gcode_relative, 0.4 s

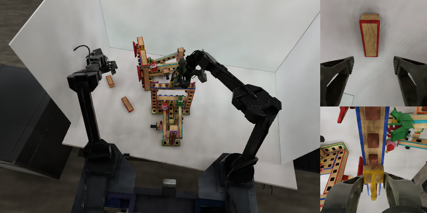R 372 4 239, -3 47 -88, -100 -4 1, 30. L 529 404 76, 26 12 -96, -46 89 -2, 61. Camera -197 31 996, 50 3 -87, 7 -100 1

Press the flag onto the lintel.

T1 G91 G1 X-0.2 Y-0.2 Z0.0 A0.0 B0.0 C0.0 S0.0
T2 G91 G1 X-1.1 Y-9.3 Z-6.0 A-0.1 B0.7 C-0.8 S61.2
